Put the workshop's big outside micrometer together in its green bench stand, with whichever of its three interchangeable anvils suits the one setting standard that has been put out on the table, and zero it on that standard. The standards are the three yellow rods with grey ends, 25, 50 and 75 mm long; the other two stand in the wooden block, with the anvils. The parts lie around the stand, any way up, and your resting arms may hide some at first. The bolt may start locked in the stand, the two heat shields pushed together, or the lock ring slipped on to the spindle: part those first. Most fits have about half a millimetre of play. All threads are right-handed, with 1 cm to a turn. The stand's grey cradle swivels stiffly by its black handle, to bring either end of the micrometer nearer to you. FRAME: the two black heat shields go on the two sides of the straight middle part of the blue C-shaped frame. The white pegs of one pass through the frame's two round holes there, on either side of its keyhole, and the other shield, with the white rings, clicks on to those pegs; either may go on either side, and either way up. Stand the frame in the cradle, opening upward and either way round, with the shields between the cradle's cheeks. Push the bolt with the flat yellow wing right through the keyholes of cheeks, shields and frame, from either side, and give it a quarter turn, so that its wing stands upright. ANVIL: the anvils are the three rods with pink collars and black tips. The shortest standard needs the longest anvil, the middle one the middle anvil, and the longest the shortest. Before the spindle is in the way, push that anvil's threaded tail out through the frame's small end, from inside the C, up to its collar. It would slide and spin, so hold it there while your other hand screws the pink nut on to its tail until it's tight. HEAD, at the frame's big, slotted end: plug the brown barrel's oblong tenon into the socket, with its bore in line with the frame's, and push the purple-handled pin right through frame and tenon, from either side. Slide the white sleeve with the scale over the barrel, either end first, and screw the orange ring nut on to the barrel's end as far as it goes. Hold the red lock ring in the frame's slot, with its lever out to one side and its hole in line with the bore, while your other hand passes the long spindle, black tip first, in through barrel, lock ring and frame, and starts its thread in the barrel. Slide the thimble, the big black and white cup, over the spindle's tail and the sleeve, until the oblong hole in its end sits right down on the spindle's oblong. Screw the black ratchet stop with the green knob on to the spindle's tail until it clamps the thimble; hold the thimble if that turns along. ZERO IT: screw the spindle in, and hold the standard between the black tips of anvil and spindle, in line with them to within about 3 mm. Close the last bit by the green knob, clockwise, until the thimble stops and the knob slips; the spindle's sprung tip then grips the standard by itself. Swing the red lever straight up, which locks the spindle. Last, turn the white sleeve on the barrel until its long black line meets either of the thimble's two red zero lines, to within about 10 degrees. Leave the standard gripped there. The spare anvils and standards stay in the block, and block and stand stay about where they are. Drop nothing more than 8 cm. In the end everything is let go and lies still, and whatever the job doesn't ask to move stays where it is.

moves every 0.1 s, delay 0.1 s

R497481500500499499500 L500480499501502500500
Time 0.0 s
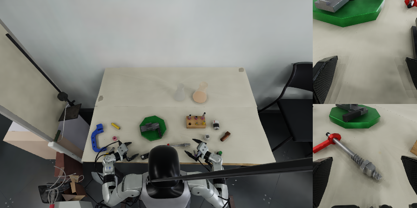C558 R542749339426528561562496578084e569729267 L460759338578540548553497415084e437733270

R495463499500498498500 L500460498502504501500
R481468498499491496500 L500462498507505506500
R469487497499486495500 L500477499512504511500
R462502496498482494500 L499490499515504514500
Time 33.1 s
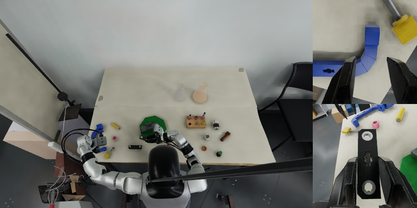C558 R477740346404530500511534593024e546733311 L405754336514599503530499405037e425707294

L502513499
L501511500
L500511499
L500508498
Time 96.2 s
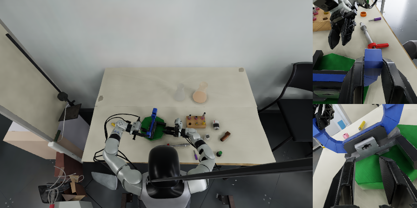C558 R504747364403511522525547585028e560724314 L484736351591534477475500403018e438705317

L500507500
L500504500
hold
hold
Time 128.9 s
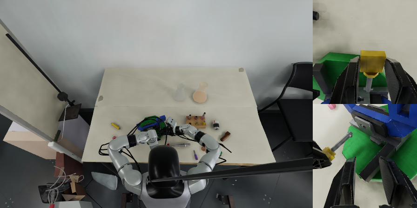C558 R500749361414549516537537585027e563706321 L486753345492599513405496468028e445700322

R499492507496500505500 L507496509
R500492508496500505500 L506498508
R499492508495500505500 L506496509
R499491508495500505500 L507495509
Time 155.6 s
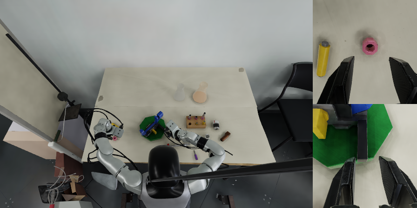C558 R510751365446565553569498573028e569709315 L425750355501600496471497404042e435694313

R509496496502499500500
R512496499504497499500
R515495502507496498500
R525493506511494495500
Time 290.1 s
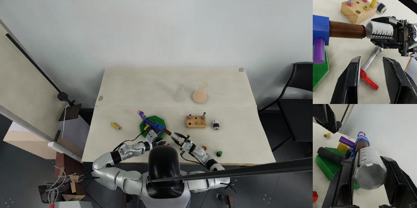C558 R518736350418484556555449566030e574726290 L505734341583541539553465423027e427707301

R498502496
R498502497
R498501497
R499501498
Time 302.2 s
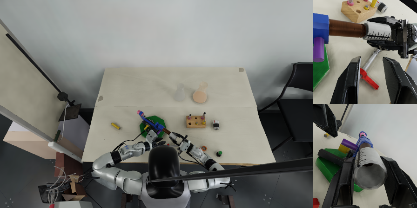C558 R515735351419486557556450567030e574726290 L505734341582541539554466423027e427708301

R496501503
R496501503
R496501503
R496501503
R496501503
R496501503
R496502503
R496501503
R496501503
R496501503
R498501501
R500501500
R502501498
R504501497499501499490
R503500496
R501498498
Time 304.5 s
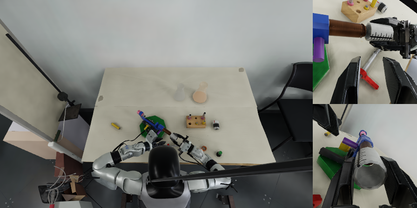C558 R516736350419487558556450567030e575725289 L505734341582541539554466423027e427708301

hold
R498499502
R496499503
R496500504
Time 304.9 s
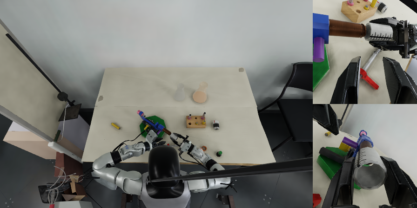C558 R516736350419486557555450567030e574725290 L505734341582541539554466423027e427708301

R496502504
R496502504
R496502504
R496502504
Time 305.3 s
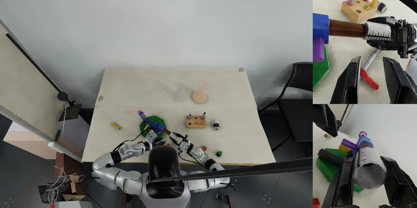C558 R515735351419486557555450567030e574726290 L505734341582541539554466423027e427708301

R496502504
R496501503
R496501503
R496501503
R496501503
R496501503
R497501503
R497501503
R496501503
R496501503
R496501503
R496501503
R498501500
R500501498
R501500496499500499490
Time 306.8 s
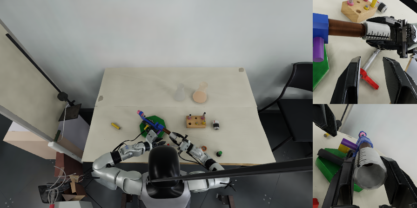C558 R515736351419486557556451567030e574726290 L505734341582541539554466423027e427708301

R503500494
R503499496
R502498499
hold
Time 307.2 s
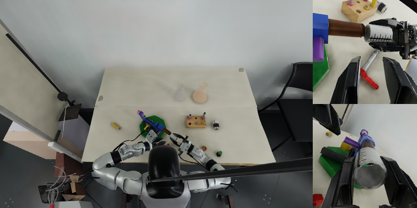C558 R516736350419488557555451568030e575725289 L505734341582541539554466423027e427708301

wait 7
R498500501
R497500502
R496500504
R494500504
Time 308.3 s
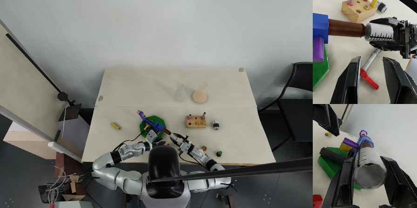C558 R516736350419487557555451567030e575725289 L505734341582541539554466423027e427708301

R494501504
R494502504
R495502503
R496502503
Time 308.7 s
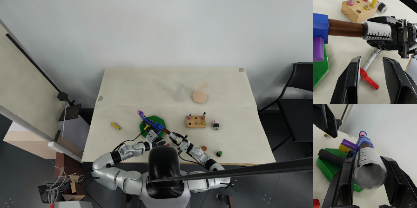C558 R515735351419487557555451567030e574725290 L505734341582541539554466423027e427708301

R496502502
R495502502
R495502502
R495502502
R495502502
R495502502
R496502502
R495502502
R495502502
R495502502
R495502502
R498501501
R500501499
R502501498499500499490
R504500496
R503499497
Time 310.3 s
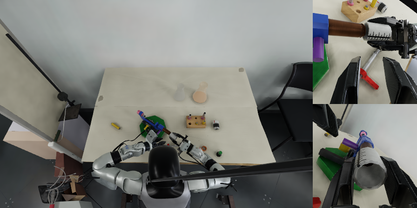C558 R516736350419488557555451567030e575725290 L505734341582541539554466423027e427708301

hold
hold
hold
hold
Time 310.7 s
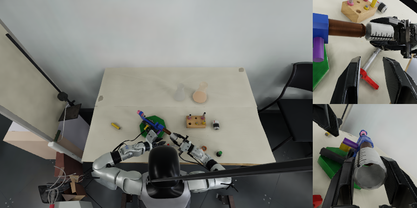C558 R516735350419488558555451567030e575724289 L505734341582541539554466423027e427708301

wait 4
R499501501
R497501503
R496501504
R495502505
R495503504
R495503504
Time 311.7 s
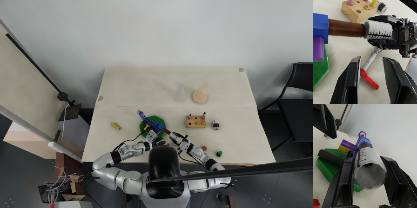C558 R515735351419487558556451567030e575725290 L505734341582541539554466423027e427708301

R496503503
R496503503
R496503503
R496503503
R496503503
R496502503
R496502503
R496502503
R496502503
R496502503
R496502503
R496502503
R496502503
R498503501
R500504499499501499490
R502504497
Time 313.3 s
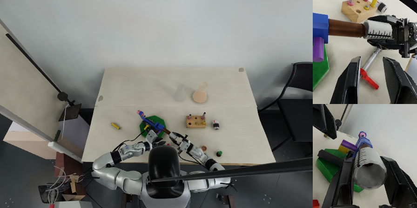C558 R515735351419487558556451567030e575725290 L505734341582541539554466423027e427708301

R503504495
R502501496
hold
hold
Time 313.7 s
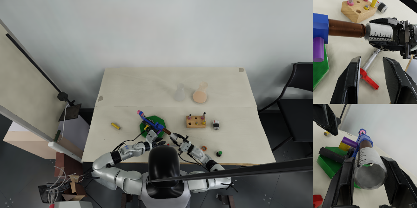C558 R516736350420488559557452567030e575725289 L505734341582541539554466423027e427708301

hold
hold
hold
R499501499
hold
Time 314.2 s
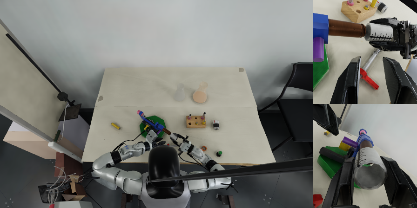C558 R516736350420488559556451567030e575725289 L505734341582541539554466423027e427708301

hold
R498500501
R497500502
R495500503
R494500504
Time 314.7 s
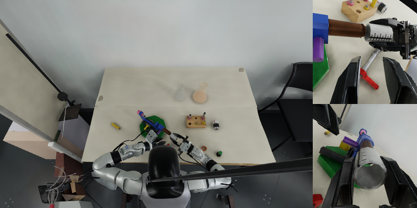C558 R516736350420488559556451567030e575725289 L505734341582541539554466423027e427708301

R494501504
R494501504
R496501503
R496502502
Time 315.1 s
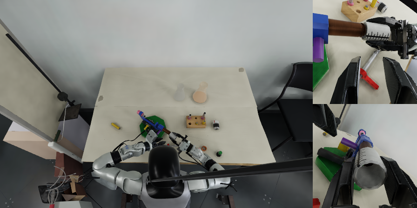C558 R515736351420488559557451566030e574725290 L505734341582541539554466423027e427708301

R496502502
R496501502
R496501502
R495501502
R496501502
R496502502
R496501502
R495501502
R495501502
R495501502
R495501502
R498500500499499499490
R500499499498498498490
R500498499
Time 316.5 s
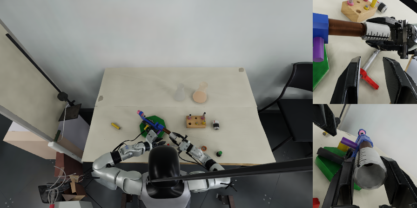C558 R515736351420489559556451567030e574725290 L505734341582541539554466423027e427708301

R502496498
R504496498
R504497498
R502497499
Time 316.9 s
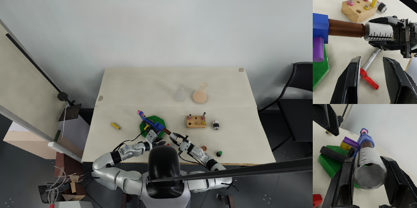C558 R516735350419491558554450568030e576724289 L505734341582541539554466423027e427708301

hold
hold
hold
hold
hold
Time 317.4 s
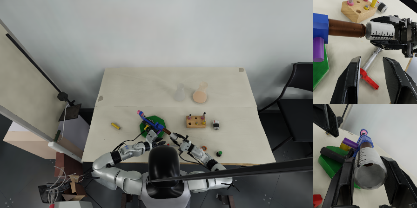C558 R516735350419490558554451568030e576723289 L505734341582541539554466423027e427708301

hold
hold
hold
R499500500500502500490
hold
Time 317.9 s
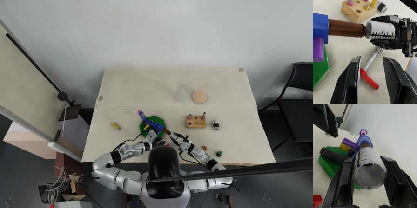C558 R516735350419490558555451568030e576723289 L505734341582541539554466423027e427708301

hold
R498502502
R497501503
R496501504
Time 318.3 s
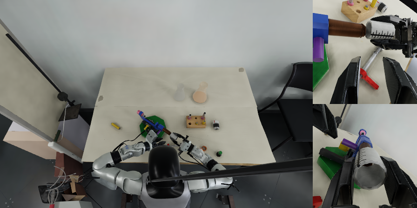C558 R516734350420490559556451567030e576723289 L505734341582541539554466423027e427708301

R496502504
R495502504
R495502504
R495502503
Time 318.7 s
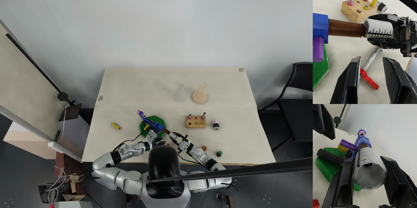C558 R515734351420489559556451567030e575724290 L505734341582541539554466423027e427708301

R495502503
R496502502
R496502502
R496502503
R496502503
R496502502
R496501502
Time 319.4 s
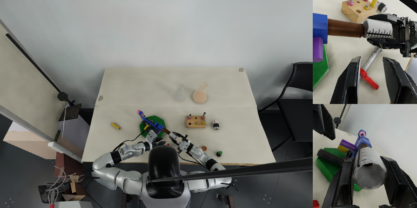C558 R515734351420489559556451567030e575724290 L505734341582541539554466423027e427708301

R496501502
R496502502
R496502502
R496502502
R496501502
R497502500
R499503497
R499503498
R500502496
R501501494500501501490
R501501494
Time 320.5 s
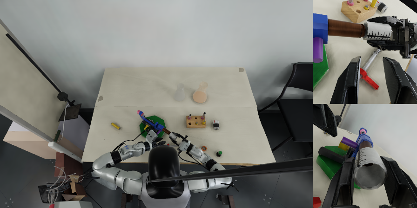C558 R515736350420491560556451567030e575724289 L505734341582541539554466423027e427708301

R500499496
R499498499
hold
hold
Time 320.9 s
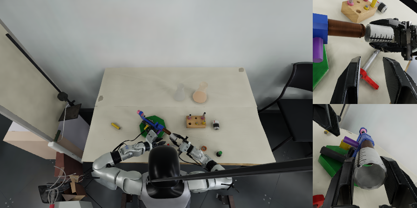C558 R516736349421490560557452567030e576724288 L505734341582541539554466423027e427708301

hold
R501500501502497502490
R503501503504494505490
R503502503504495504490
R503503502501498503490
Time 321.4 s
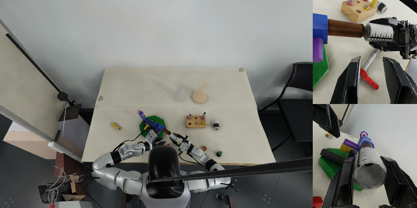C558 R516735350418486556555450567030e574725290 L505734341582541539554466423027e427708301

R501502501
hold
hold
hold
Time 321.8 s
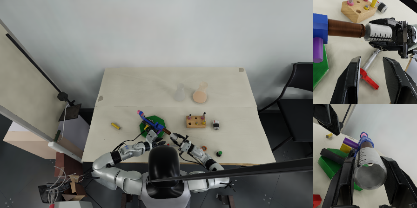C558 R516736350418484555555451568030e574726290 L505734341582541539554466423027e427708301

hold
hold
hold
hold
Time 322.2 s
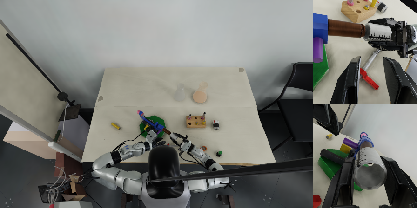C558 R516736350418484555555451568030e573726291 L505734341582541539554466423027e427708301

hold
R500500501
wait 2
R499500501
R497500502
R496500504
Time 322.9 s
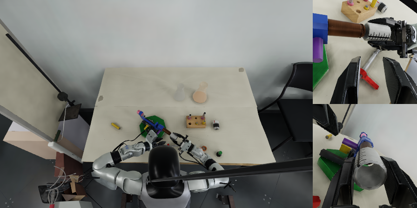C558 R516736350418484555555451568030e573726291 L505734341582541539554466423027e427708301

R496501504
R496501504
R495502504
R496502504
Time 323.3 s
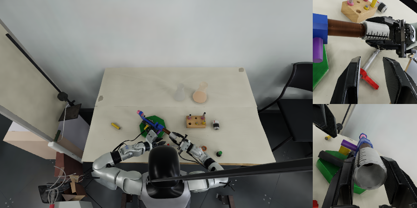C558 R515735351418483555555452568030e573727292 L505734341582541539554466423027e427708301

R496502504
R496501503
R496501502
R495501502
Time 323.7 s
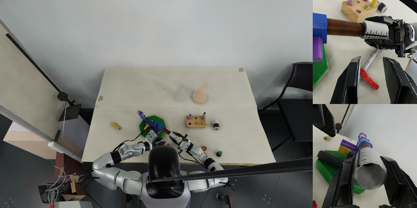C558 R515736352418483555556452567030e573727292 L505734341582541539554466423027e427708301

R495501502
R495501502
R495501502
R495501502
R495501502
R496501502
R496501502
R495501502
R498501500
R500501499
R502500497499500498490
R504500496
R504499497
R503499500
R502499500
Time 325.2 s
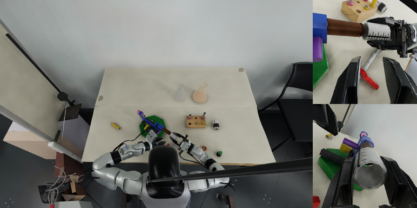C558 R516736351418485555555451568030e573726291 L505734341582541539554466423027e427708301

hold
R502500500
R502501501501501501490
hold
R501502500
R499501501
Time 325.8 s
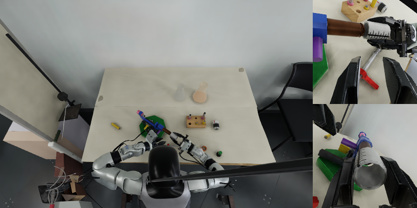C558 R516736351419484556556452568030e573726291 L505734341582541539554466423027e427708301

R497501502
R495501503
R495501504
R495501504
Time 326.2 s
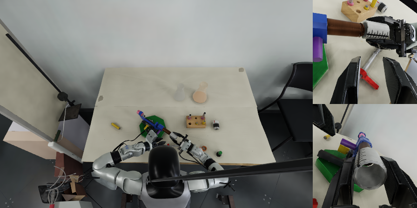C558 R516736352419483556556452567030e573727291 L505734341582541539554466423027e427708301

R494501504
R496502503
R496502502
R496501502
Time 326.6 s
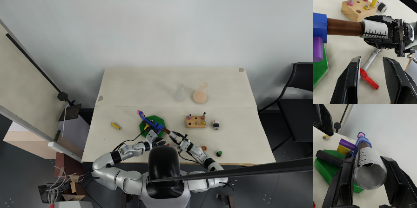C558 R515736352419483556557452567030e573727292 L505734341582541539554466423027e427708301

R496501502
R495501502
R496501502
R495501502
R495501502
R496501502
R496501502
R495501502
R496501502
R496501502
R498501500
R500501498500499499490
R502500496499498498490
R503500494499498498490
R502499496
R500499498
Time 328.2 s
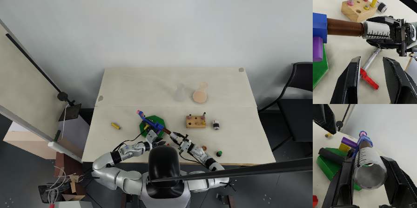C558 R516736351418486555554451568030e573726291 L505734341582541539554466423027e427708301

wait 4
R500501501
R499502502501500502490
R499502503
R498502503
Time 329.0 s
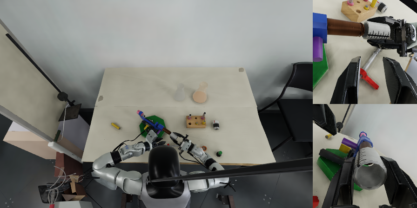C558 R516736351418484555555452568030e573726291 L505734341582541539554466423027e427708301

R497501502
R496501502
R496501502504500496490
R496502502507500493490
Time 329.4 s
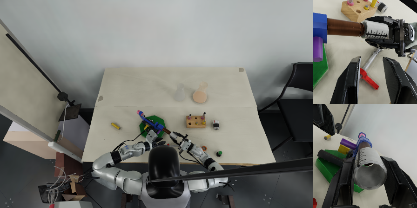C558 R516736352418483555556452568030e572727292 L505734341582541539554466423027e427708301

R497502502510500490490
R499502503511501490490
R499501503504500496490
R500500503497500503490
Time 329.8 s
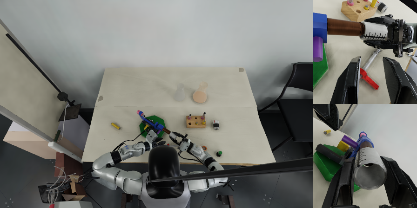C558 R515736352417485553551441562030e572727292 L505734341582541539554466423027e427708301

R499499502490500509490
R499499502486500512490
R498499501485500513490
R497501501484500513490
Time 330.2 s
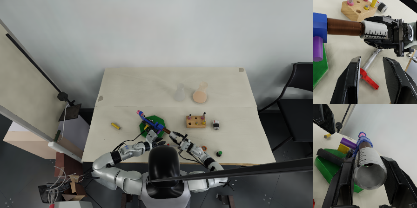C558 R515736352418483555556453568030e572727292 L505734341582541539554466423027e427708301

R497502501492500506490
R497503501501499498490
R497502501507499493490
R496502502510499490490
